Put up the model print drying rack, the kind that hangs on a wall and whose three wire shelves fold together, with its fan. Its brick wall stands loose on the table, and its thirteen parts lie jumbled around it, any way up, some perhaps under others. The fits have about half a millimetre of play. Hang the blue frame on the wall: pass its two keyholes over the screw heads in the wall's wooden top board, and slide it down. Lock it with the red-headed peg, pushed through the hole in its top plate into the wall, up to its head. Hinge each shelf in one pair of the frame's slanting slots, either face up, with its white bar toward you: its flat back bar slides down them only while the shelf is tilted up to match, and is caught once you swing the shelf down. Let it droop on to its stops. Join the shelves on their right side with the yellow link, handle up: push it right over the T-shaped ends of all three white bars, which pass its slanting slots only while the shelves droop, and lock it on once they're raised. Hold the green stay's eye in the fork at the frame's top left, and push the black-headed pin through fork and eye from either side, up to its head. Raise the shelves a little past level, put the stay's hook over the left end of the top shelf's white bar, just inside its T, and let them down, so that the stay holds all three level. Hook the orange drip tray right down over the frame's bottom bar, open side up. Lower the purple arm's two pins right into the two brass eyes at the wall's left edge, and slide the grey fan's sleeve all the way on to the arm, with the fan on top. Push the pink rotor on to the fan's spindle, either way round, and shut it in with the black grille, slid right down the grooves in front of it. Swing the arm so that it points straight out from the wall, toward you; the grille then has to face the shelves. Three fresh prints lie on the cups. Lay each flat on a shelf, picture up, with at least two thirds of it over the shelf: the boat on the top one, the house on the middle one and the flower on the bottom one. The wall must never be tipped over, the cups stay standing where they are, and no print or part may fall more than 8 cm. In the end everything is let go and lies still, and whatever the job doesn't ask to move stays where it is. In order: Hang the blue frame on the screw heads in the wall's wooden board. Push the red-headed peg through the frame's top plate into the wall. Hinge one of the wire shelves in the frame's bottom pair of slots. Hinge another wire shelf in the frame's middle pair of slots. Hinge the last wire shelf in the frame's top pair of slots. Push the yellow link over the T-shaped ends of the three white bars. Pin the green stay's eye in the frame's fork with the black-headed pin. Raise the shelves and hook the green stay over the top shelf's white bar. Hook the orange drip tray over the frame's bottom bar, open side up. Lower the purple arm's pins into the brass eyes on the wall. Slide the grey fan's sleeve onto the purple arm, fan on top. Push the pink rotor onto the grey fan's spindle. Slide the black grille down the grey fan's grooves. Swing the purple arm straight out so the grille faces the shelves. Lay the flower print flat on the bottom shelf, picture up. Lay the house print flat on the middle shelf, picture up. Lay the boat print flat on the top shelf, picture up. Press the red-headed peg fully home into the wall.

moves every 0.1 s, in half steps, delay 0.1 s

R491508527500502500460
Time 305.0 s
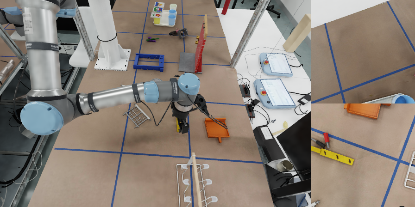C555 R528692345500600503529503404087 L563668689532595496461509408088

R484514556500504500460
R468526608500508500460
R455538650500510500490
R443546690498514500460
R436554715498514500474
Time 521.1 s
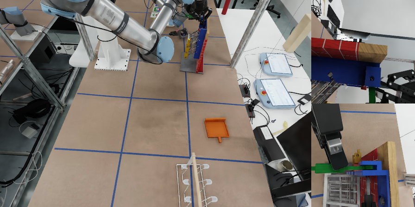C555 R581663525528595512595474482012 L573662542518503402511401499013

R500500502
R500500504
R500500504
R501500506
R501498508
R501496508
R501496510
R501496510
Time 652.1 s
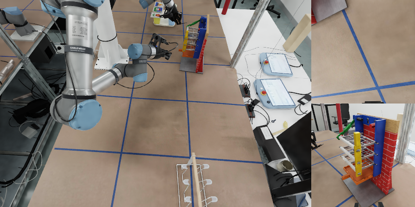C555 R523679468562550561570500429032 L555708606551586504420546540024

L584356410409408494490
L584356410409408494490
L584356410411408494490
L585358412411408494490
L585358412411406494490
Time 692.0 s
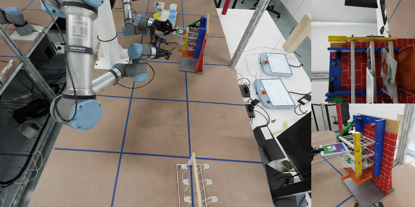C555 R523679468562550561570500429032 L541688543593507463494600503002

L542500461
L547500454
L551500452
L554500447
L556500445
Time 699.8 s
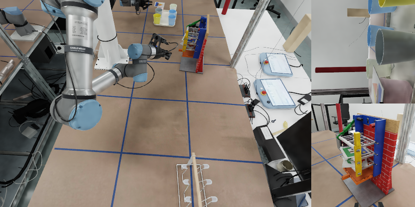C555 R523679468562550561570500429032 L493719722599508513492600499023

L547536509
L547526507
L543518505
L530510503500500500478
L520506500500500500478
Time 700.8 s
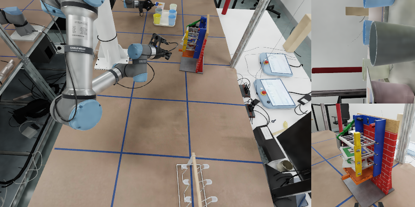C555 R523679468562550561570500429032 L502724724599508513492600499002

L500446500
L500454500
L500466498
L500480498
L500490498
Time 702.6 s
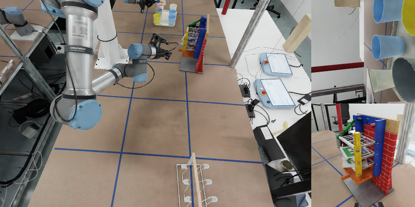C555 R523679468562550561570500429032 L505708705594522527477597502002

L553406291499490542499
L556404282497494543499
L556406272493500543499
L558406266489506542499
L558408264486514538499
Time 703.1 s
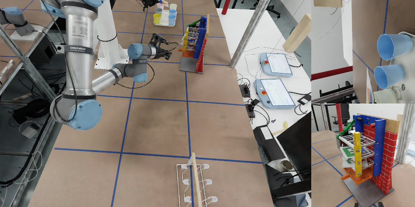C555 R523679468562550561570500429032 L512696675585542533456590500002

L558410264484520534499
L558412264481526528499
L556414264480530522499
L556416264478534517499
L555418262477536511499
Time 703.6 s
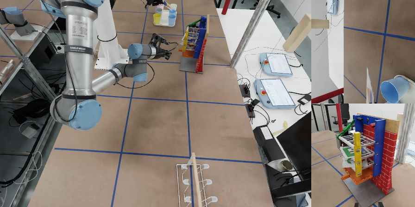C555 R523679468562550561570500429032 L520683640578558521441580498002

L557422262478538502499
L557424262477540495499
L557430262478542486499
L557432262480542480499
L557434262481542472499
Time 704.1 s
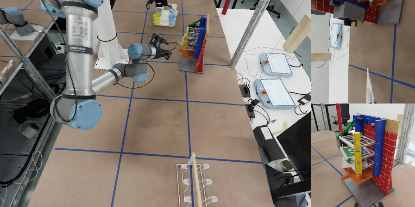C555 R523679468562550561570500429032 L529673604579561499439580501002

L559434262482540464499
L559438262483538456499
L559440262484534449499
L556446264487530443499
L554450266489526441499
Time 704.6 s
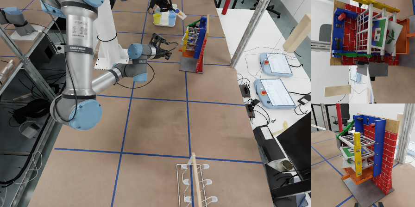C555 R523679468562550561570500429032 L537664568587544476456590504002

L549460291491520443499
L543470316492514447499
L538486357495510456499
L534500389496506466499
L529512422497504476499
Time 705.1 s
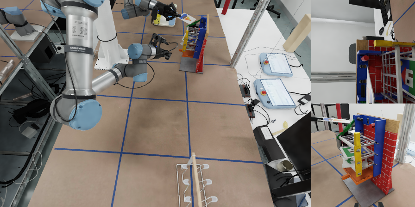C555 R523679468562550561570500429032 L544659538592517465483598504002

L526518445498502482499
L522524463499500488499
L521526473499500492499
L522526481499500494499
L520528486
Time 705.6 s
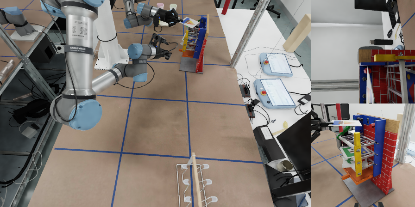C555 R523679468562550561570500429032 L548662529593509463492600503002

L521528490
L519528494
L520528496
L518526496
L518526496
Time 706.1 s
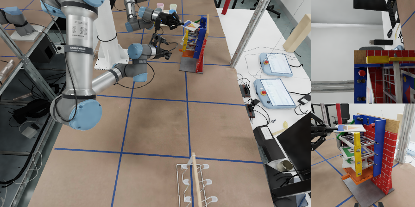C555 R523679468562550561570500429032 L550667528593508463493600503002

L518526496
L518526496
L518526496
L518526498
L518526498
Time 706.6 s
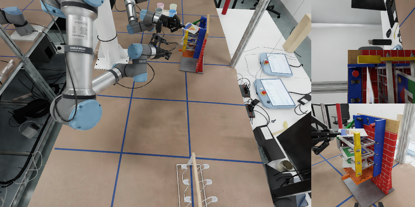C555 R523679468562550561570500429032 L552671527593508463493600503002

L516526498
L516526498
L514518498
L510512499
L508504499
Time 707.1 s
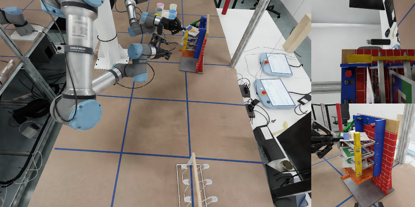C555 R523679468562550561570500429032 L554676527593508463493600503002

L506500499
L504498500
L504498500
L504496500
L504498500
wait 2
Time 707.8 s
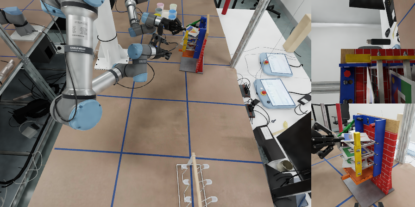C555 R523679468562550561570500429032 L555676527593507463493600503002

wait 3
L498504498
L498510496
L497514494
L497516492
L495514494500500500533
L497512494500500500533
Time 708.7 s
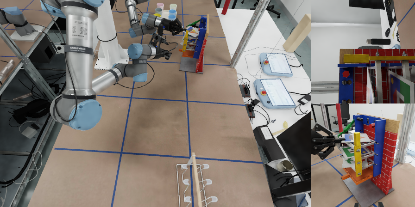C555 R523679468562550561570500429032 L555677527593507463493600502002

L498510496500500500533
L498508498500500500533
L498508498500500500523
L496508498500500500508
L496506498
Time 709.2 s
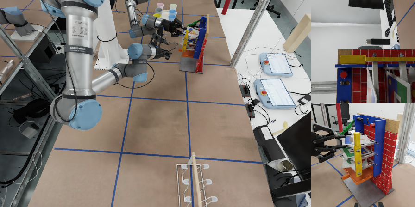C555 R523679468562550561570500429032 L555678526593507463493600502035

L496504498
L498502498
L498502498
L487502506
L474502515
L468500520
L464500522
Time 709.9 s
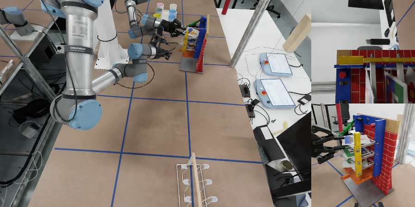C555 R523679468562550561570500429032 L554679527593507463493600502035

L466498522
L470496520502502502500
L477490513502504504500
L487486506505506506500
L496482496505508507500
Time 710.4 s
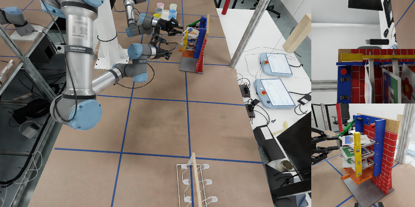C555 R523679468562550561570500429032 L549679529593508463493600503035

L503480492505510509500
L511478489505510509500
L517478486505510509500
L522476481505510509500
L526474477505512511500
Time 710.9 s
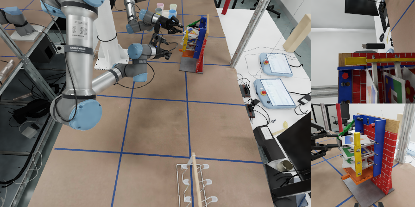C555 R523679468562550561570500429032 L549676528590513459489599506035

L529472475505512511500
L531470470507512511500
L535468468508514513500
L536466466508514513500
L540464463508516515468
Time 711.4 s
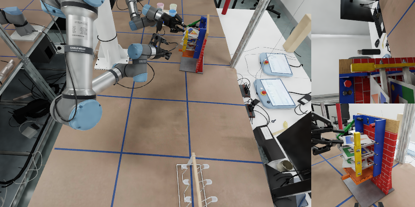C555 R523679468562550561570500429032 L553672524586520454483598510035

L544460461508516515468
L549460456508518517468
L555458451510518517490
L561468449508516515478
L565476448508514513494
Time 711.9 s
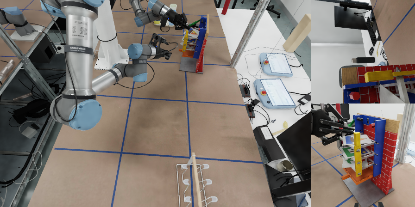C555 R523679468562550561570500429032 L560667517580529447477596516006

L561490455505510509500
L556500461503506508500
L541502473
L528502485
L517500492
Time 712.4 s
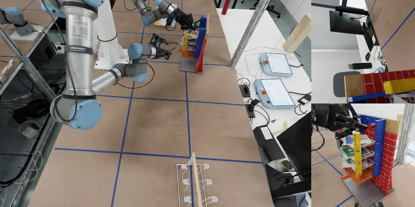C555 R523679468562550561570500429032 L568666510576534444473594520002

L510500497
L504498500
hold
hold
hold
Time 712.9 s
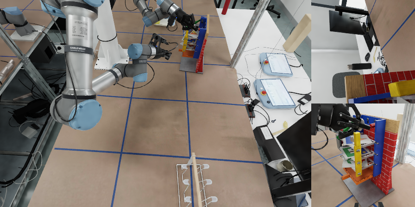C555 R523679468562550561570500429032 L570666509575534444472594520002

hold
hold
hold
L498504502
L498504500
hold
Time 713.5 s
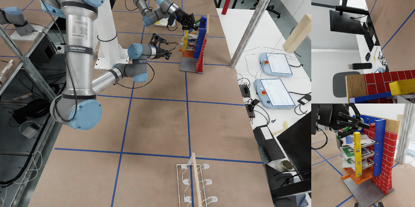C555 R523679468562550561570500429032 L570665510576534444472594520002

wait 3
L504500500
L504500498
L506500497
L508498497
L508496497
L510496497
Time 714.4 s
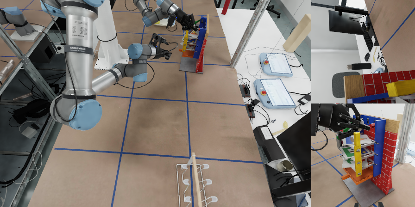C555 R523679468562550561570500429032 L570666510575535444472594520002

L508496497
L508496497
L508496497
L508496497
L510496497
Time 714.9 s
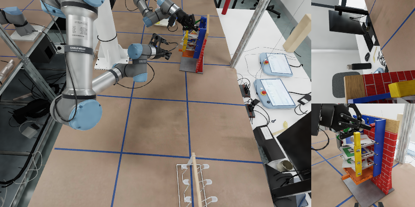C555 R523679468562550561570500429032 L571666509575535444472594520002

L510496497
L510496497
L510496497
L508496499
L506496499
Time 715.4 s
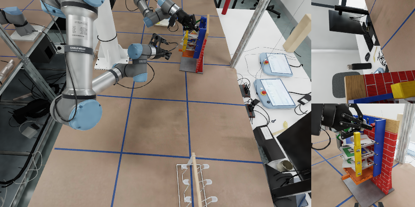C555 R523679468562550561570500429032 L572666509575535444472594520002

L500500500
hold
L498500500
L496500502
L494500503
L494498503
L496498502
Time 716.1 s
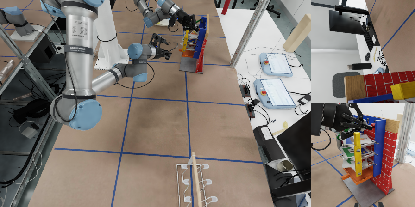C555 R523679468562550561570500429032 L572666508575534444472594520002

hold
hold
hold
L481494512
L463488524
L442476557500500500532
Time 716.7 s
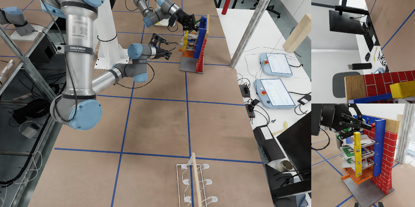C555 R523679468562550561570500429032 L571666509575534444472594520002

L427464585500500500532
L428456611502500500532
L432452629502500500532
L445456621500500500521
L456462608500500500506
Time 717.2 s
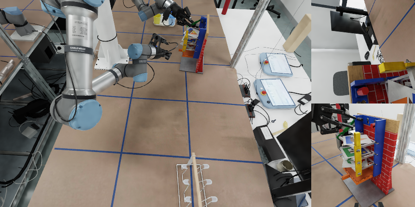C555 R523679468562550561570500429032 L561661522575535444472594520031

L470474576
L483482548
L493490527
L497494512
L501496506
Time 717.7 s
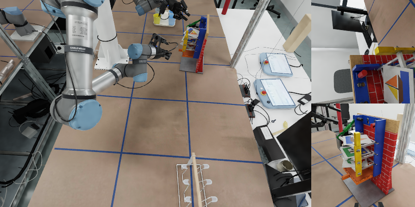C555 R523679468562550561570500429032 L556657533575535444472594520034

hold
L502500498
L502502496
L501502494
L501502494
L502502496
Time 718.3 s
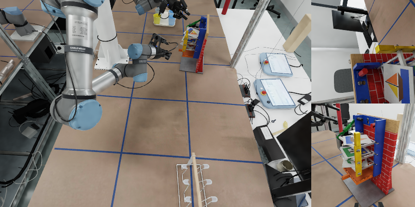C555 R523679468562550561570500429032 L556657534575534444472594520034

hold
hold
hold
hold
hold
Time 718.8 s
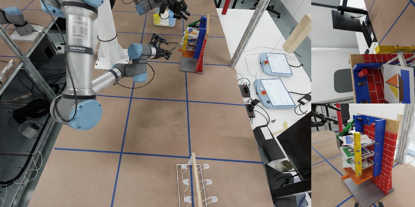C555 R523679468562550561570500429032 L557657533575535444472594520034

hold
hold
hold
hold
hold
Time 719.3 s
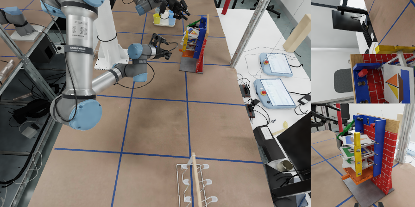C555 R523679468562550561570500429032 L557657533575535444472594520034

hold
hold
hold
hold
hold
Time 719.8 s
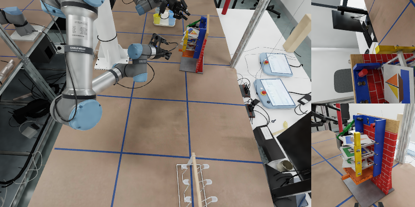C555 R523679468562550561570500429032 L557657533575534444472594520034

done
